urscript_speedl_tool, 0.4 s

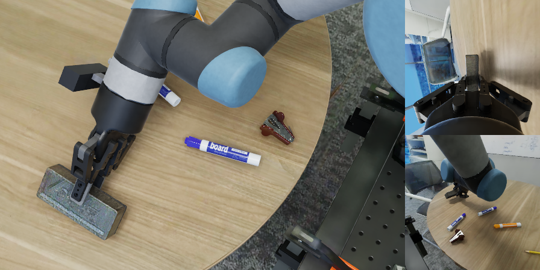R -163 796 299, -41 64 -65, 35 77 54, 27. Camera 855, 0 90 43, 100 0 0

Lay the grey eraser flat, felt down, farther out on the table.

speedl(in_tool([-0.001, 0.018, 0.014, 0.00, 0.00, 0.00]), a=5)
rq_move(243)
